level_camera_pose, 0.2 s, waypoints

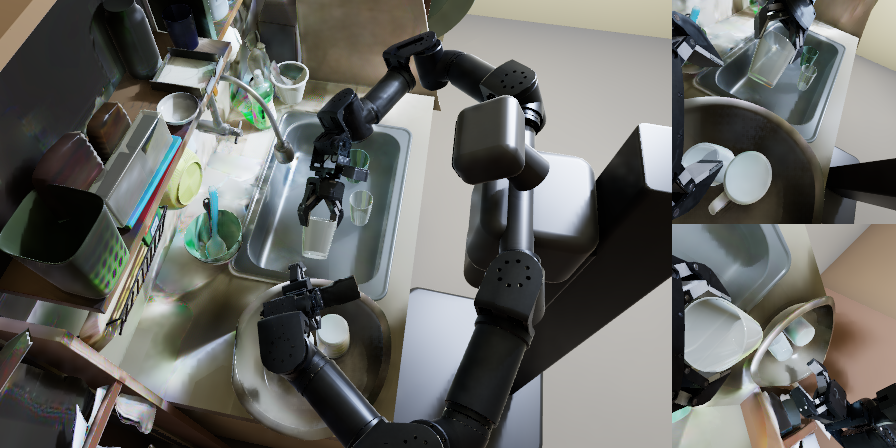R -42 1060 637, -17 57 -80, -76 -59 -26, 83. L -60 1035 449, 11 84 53, 29 48 -83, 107. Camera 1336, 0 85 52, 100 0 0
R490765409483557420424441474083 L485759362511584553529548417107

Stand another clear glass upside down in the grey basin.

R491760407482548414425437481066 L487755365514575565532559426106
